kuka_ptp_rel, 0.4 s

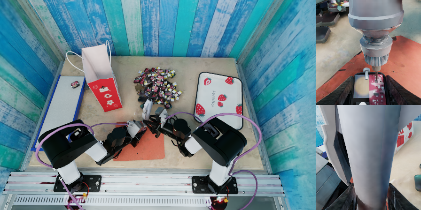R joints 40 108 22 80 -21 11, 275 5 103, 47 87 -10, 84 -48 -24, 32. L joints -47 107 17 66 -2 0, 258 33 15, 63 -65 -43, -72 -70 -1, 37. Camera -45 -38 839, 47 -1 -88, 1 -100 2

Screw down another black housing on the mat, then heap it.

R: PTP_REL {A1 -2.91, A2 -11.73, A3 -2.89, A4 -8.75, A5 -2.47, A6 0.07}
R: GRIP(0.0)
L: PTP_REL {A1 0.23, A2 -5.35, A3 0.78, A4 -9.09, A5 1.07, A6 0.53}
L: GRIP(34.9)
